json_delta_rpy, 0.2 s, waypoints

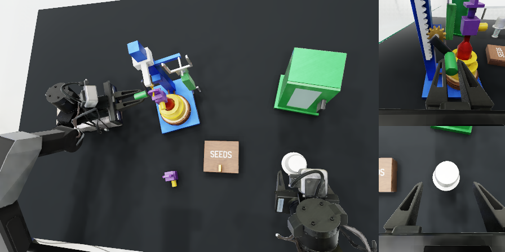R 299 -292 111, 71 0 -70, 0 -100 0, 71. L 483 94 118, 27 -96 -7, -96 -27 -4, 16. Camera 302 -190 703, 17 24 -96, 5 -97 -23

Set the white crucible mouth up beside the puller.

{"right": {"position": {"x": 0.0, "y": 0.1, "z": 0.0}, "grip": 0.75}, "left": {"position": {"x": 9.0, "y": 3.5, "z": -11.9}, "rotation": {"roll": 0.3, "pitch": 1.8, "yaw": 0.1}, "grip": 0.10}}
